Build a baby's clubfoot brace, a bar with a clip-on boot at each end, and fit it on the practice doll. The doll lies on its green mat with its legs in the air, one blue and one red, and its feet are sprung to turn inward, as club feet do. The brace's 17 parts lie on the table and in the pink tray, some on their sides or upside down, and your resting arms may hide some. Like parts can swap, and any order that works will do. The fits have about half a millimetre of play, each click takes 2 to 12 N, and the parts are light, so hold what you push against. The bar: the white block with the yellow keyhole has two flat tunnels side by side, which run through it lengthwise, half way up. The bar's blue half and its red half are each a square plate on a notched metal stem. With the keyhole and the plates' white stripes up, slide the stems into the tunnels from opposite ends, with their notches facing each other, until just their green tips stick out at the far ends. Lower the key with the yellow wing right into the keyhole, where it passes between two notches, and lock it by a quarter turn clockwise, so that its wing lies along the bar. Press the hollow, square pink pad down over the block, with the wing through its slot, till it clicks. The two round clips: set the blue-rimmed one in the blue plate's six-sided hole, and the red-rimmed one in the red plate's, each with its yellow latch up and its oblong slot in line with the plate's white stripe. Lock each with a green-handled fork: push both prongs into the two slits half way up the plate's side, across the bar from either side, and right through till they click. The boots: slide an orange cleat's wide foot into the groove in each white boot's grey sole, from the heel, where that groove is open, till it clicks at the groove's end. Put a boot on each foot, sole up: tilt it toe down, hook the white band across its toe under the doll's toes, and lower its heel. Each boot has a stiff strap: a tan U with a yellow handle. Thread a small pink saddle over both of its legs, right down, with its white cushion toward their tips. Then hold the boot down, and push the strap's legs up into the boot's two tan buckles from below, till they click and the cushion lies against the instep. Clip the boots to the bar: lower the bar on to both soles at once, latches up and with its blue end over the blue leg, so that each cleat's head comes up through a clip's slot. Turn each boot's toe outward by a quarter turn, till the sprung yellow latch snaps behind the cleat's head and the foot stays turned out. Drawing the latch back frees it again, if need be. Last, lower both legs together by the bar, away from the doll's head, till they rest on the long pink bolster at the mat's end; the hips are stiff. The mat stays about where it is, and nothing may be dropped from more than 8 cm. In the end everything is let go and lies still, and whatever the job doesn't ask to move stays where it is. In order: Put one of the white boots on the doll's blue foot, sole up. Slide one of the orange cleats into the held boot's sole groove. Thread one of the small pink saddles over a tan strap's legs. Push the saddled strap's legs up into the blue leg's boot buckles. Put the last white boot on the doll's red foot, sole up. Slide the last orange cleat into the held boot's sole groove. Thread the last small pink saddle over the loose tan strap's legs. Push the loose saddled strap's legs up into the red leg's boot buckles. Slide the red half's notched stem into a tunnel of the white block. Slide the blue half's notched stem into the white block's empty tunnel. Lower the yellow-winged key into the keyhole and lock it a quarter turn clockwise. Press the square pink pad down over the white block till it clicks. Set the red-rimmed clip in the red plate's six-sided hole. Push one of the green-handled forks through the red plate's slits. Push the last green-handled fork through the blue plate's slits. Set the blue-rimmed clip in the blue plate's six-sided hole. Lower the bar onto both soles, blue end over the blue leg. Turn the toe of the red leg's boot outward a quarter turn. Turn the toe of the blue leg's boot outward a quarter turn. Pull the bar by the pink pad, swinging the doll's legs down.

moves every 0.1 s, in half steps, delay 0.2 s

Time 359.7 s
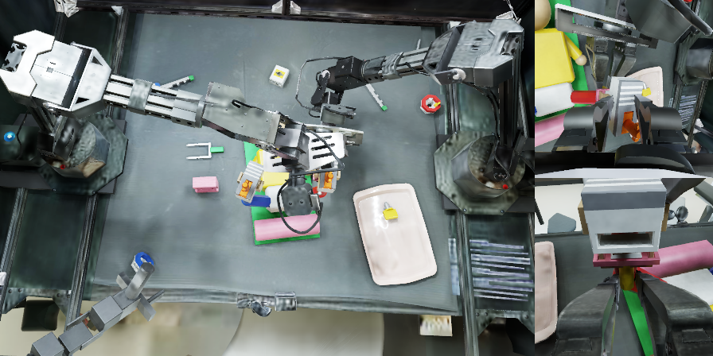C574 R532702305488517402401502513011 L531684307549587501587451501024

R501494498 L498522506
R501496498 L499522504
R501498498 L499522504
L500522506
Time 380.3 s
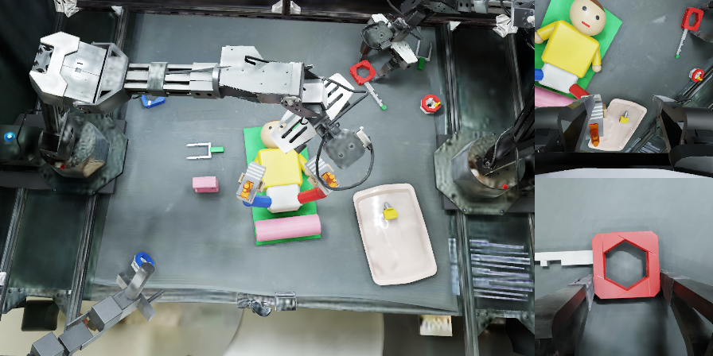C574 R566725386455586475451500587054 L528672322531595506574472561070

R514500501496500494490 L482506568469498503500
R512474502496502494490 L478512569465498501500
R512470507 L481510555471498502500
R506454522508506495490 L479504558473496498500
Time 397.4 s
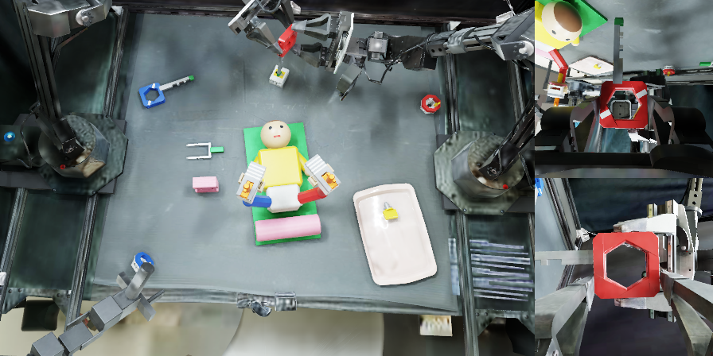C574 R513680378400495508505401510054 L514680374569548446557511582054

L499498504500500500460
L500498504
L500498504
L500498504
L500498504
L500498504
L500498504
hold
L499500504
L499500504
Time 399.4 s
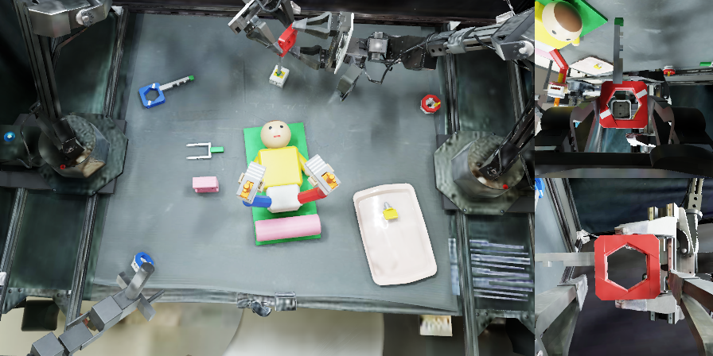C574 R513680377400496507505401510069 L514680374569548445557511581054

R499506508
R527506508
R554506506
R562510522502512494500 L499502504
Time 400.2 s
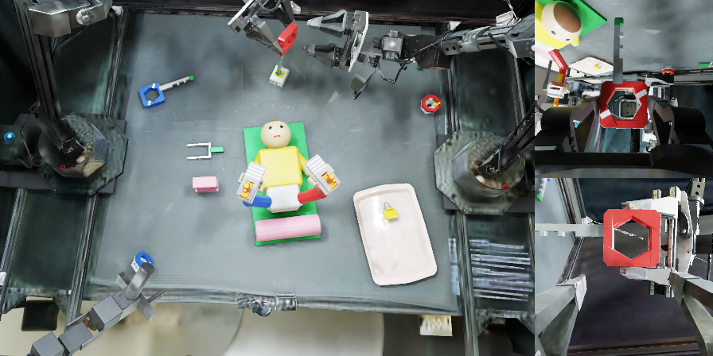C574 R521682381401500513501400506070 L514680375569548446556512582054

R503516570506532472500 L461492485481472522490
R499514573505532472500 L459494484480472524490
R498512572505530472500 L459496484480474524490
R499516573501530470500 L457500483478472524490
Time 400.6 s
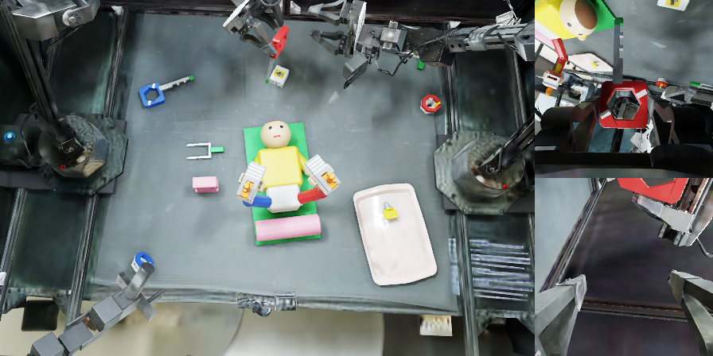C574 R524686394407516533484401503070 L509681373570551450540530587054

R498516570498530471500 L457502483479472522490
R497522563495528470500 L461506485479472522490
R498530559491526469500 L462506487479472522490
R497538551485524468500 L462512487479472522490
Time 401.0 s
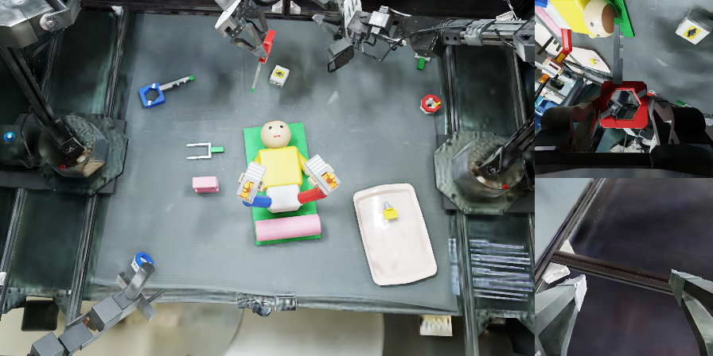C574 R525689407419531550468406507070 L503681371571554454519548586054

R498540544483524467500 L462512487479472522490
R495540530480520469500 L464516488479472522490
R492540520476518469500 L466518489479472522490
R489538506474514468500 L467520491479470522490
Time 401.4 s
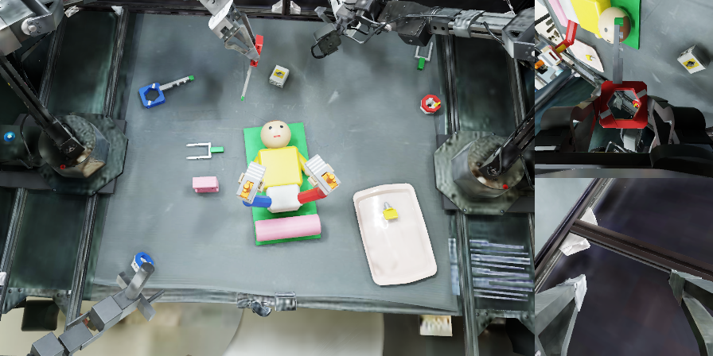C574 R526694416436550558452415520070 L497682369571557459497561579054

R488540498471510469500 L469520492477470521490
R484536485470506471500 L470522495477470521490
R482538476468504472500 L472524495479472522490
R477532465465500474500 L472526495479472522490
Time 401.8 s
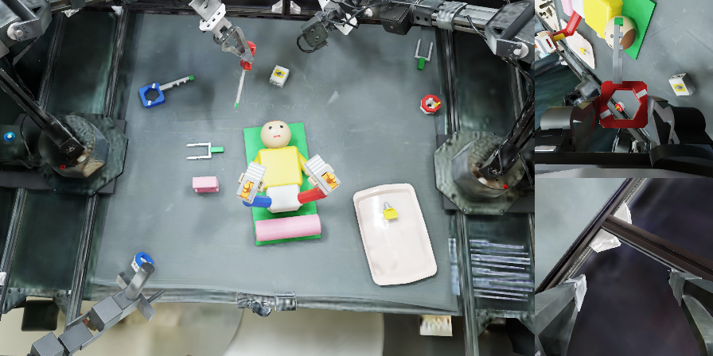C574 R526701417452570554439430537070 L493685368571560464474570566054

R476530458465498475500 L472524495479470520490
R472526450464494477500 L471524497479470520490
R472524446463492479500 L472526495478470519490
R468520440462488481500 L472526495478470519490
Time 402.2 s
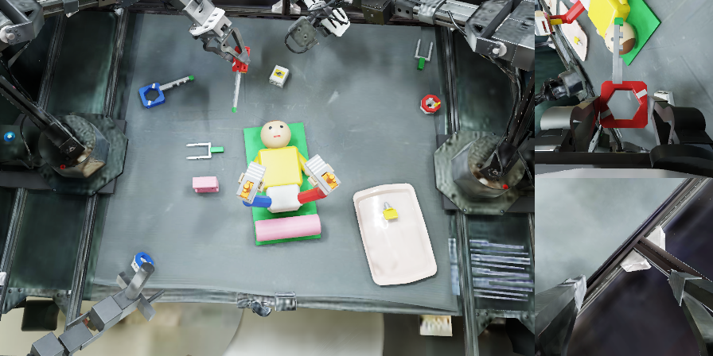C574 R523707412466586538430450551070 L489688368570564468454574548054

R466518438462486481500 L471528497478468519490
R465518437463484484500 L471528497480468518490
R463520436463482484500 L471528497480468518490
R463520436463480485500 L469528497478470517490
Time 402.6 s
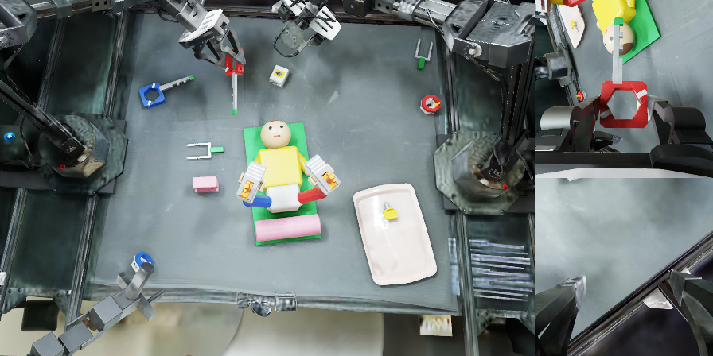C574 R519711402475596516422471555070 L485692368569567472438574526054

R465520437462478487500 L472528495478470517490
R468518434464476488500 L470530495478468519490
R470514435463476490500 L470530495479468520490
R477506455476482495500 L470530495480468518490
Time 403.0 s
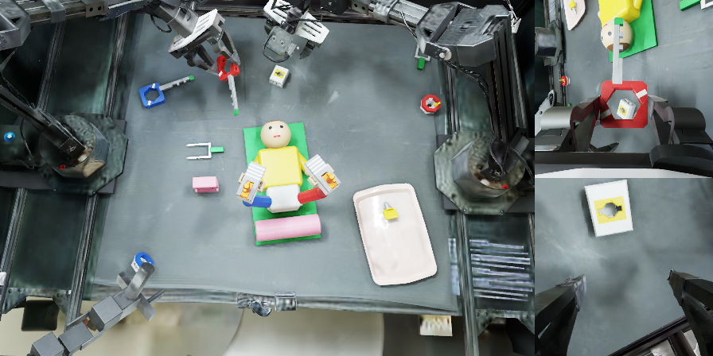C574 R514715392484598492414490550070 L481695368568570476429570502054

R486500475490490498500 L470530495481468516490
R492496493 L467530496479466515490
R495494496 L467532496478466517490
R494494493 L467532496478466517490
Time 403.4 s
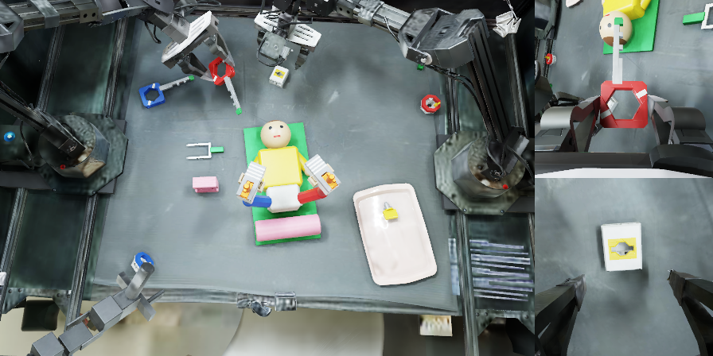C574 R511717386489597479410499544070 L477699368566573481425562477054

R496496494 L467532496479466515490
R496494494 L469532497481466516490
R494496493 L468532498479466515490
R494494493 L471532497479468515490
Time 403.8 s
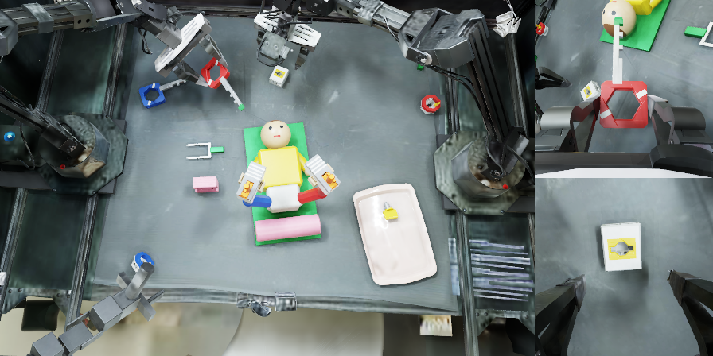C574 R511717386489597479410499544070 L473702368564576485428551452054

R496496494 L472534500479466515490
R494496493 L472536500482466514490
R494496493 L473534502482466514490
R496496494 L473536504480464514490
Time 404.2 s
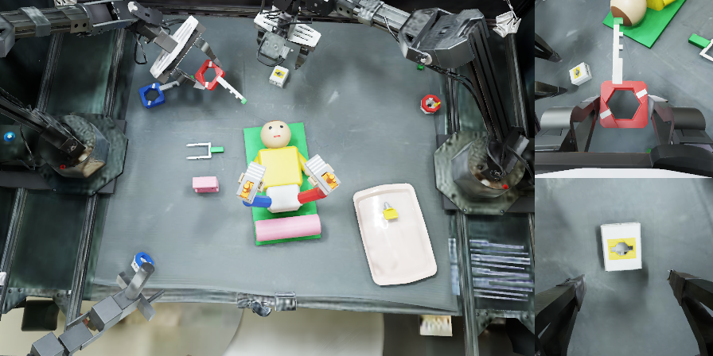C574 R511717386489597479410499544070 L470705369561579489438538432054

R494496493 L474536505479464515490
R496496494 L476538508479464515490
R494496493 L477540508480466514490
R495498492 L477542508480466514490
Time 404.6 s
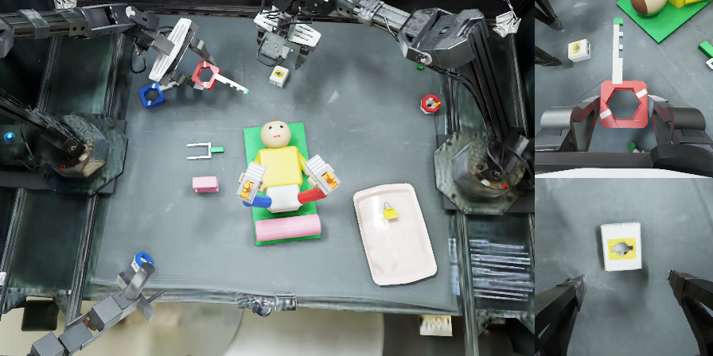C574 R511717386489597479410499544070 L467709371558581494455526415054

R496496494 L479542511480464514490
R496496494 L480542507480468514490
R494494493 L480540507482472512490
R496496494 L481534503487476512490
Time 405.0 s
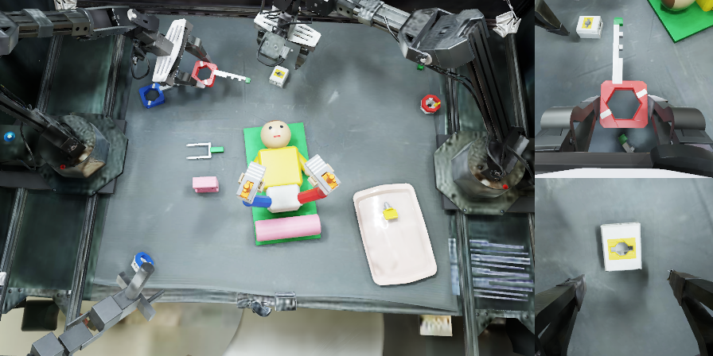C574 R511717386489597479410499544070 L465712374556583497475514404054

R496496494 L484530498490486509490
R494496493 L484528498493488508490
R496496494 L484530498490486509490
R496496494 L481532499487482510490
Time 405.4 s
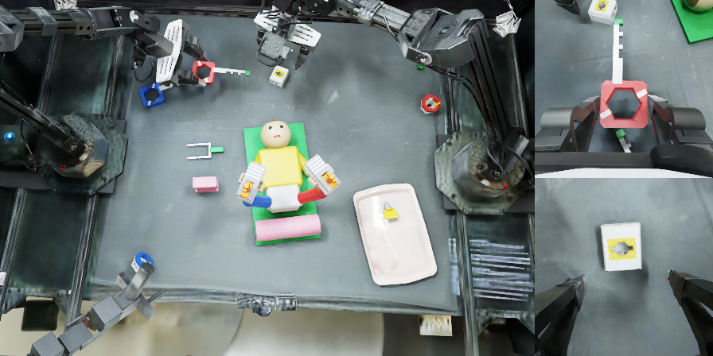C574 R511717386489597479410499544070 L464715376553585499488507401054

R496496494 L481530499487482510490
R496496494 L484526498493490508490
R494496493 L487522495495496507490
R496496494 L488518493496500505490
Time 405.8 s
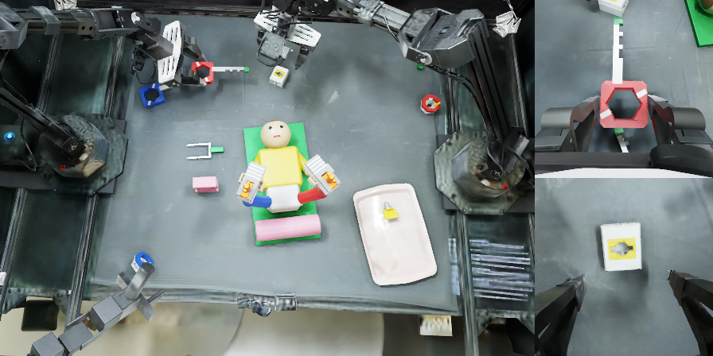C574 R511717386489597479410499544070 L463717377551586500498501400054

R496494494 L488516491
R496494494 L488516491
R497496497 L488516491
R496496494 L488516491
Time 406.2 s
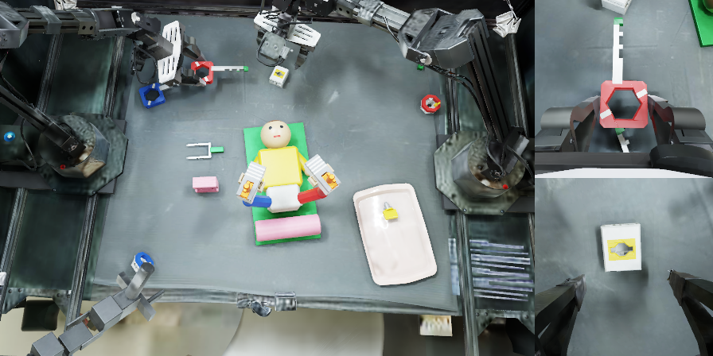C574 R511717386489597479410499544070 L463718378551586500500501400054

R497498497 L488516491
R494494498 L489516489
R499498497 L489516489
R496498499 L491514490
R497498497 L492514493
R497496497 L491514490
R497496497 L490514492
R497496497 L490514492
R496498499 L490512492
L492512493
L493512491
L492510493
L492512493
L492512493
L492512493
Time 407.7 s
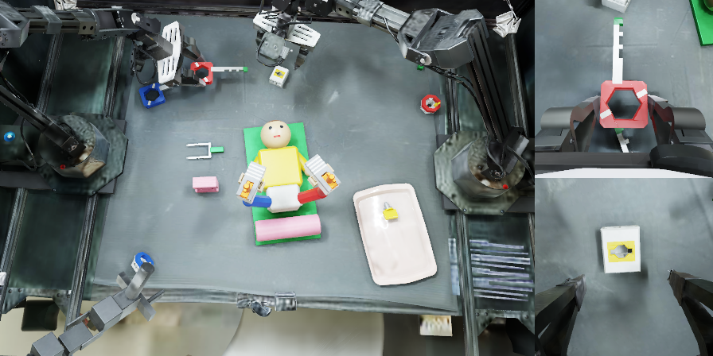C574 R511717385489597479410499543070 L463718377551586500500500400054

L492512493
R499514491498498499484 L492512493
R499528487498498499484 L494510493
R500530485498498499491 L495506496
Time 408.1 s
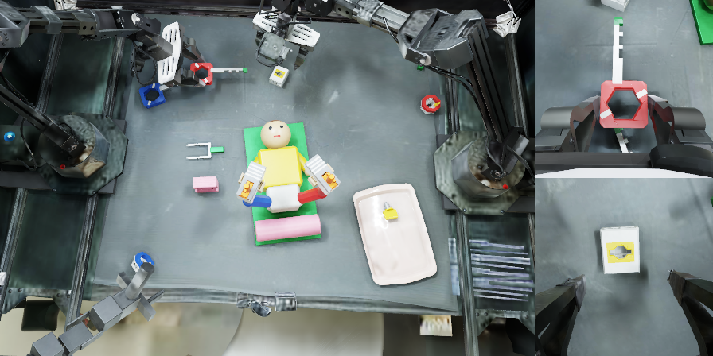C574 R511717385489597478410499543067 L462719377550586500500500400054

R503532482 L497502497
R505528483497498497500
R506526485
R505522487
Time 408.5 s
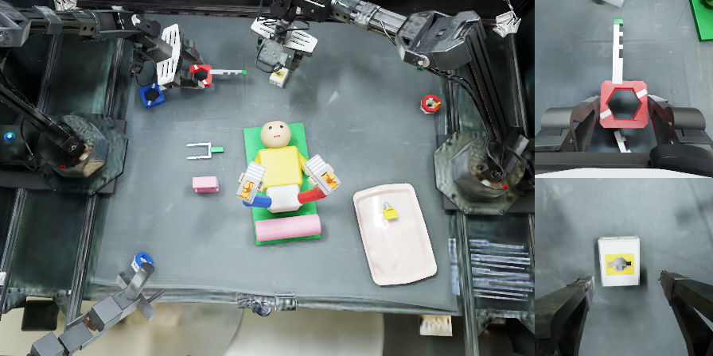C574 R509720383488597478409499541055 L462719376549587499499499400054

R505520487
R506524490
R508526490
R506526490
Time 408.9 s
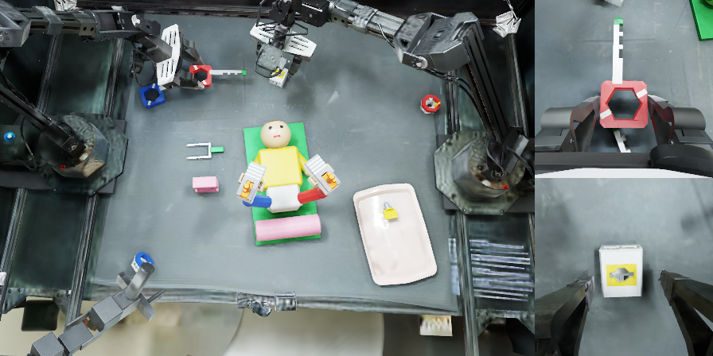C574 R509722382489597478409499541055 L461720376549587499499499400054

R505520491
R505514491
R506508496
R508510497
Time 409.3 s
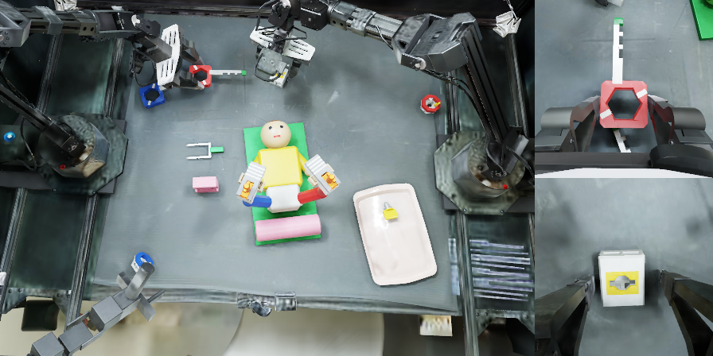C574 R509725381489597478409499541055 L461720376549587499499499400054

R508508497
R508508497
R508508497
R506508496
R508508497
R508508495
R508508497
R507508494
R508508497
R507508494
R508508497
R510510495
R511512494
R509510493
R508506497
R508504497
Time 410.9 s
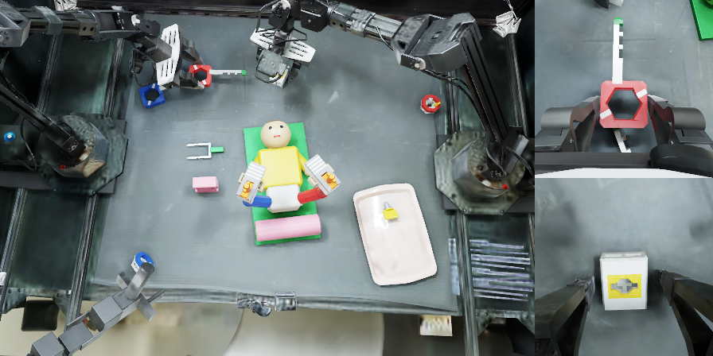C574 R509726381489597477409500541055 L461720376549587499499499400054

R508504495
R506504496
R506502496
R505502498
R505502498
R506502496
R505502498
R505500498
hold
R503500497
R505500498
R503500497
R503500497
R504500500
R504500500
R503500497
R504500500500502500460 L500500500
R503500497500500500460
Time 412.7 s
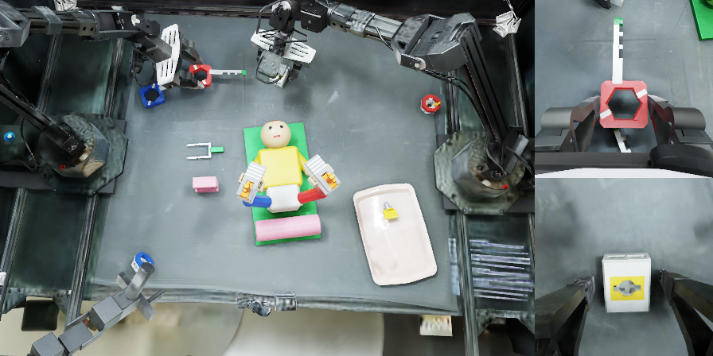C574 R510727381490597477409500541055 L461720376549587499499499400053

R503500497498500499460 L503500499
R503498497500500500465
R504500500500502500465 L502498501
R503498499500500500465 L504498501
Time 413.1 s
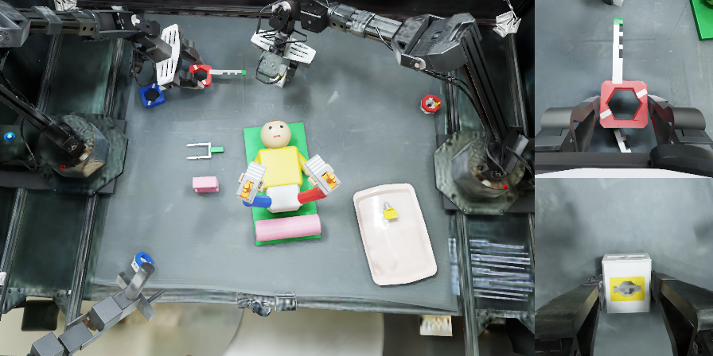C574 R510727380490597477409500541035 L461720376549587499499499400053

R507488498498510499490 L504496501
R507476498500518500490 L504496501
R508476497500530500490 L504498501
R510478497502538501490 L506496502
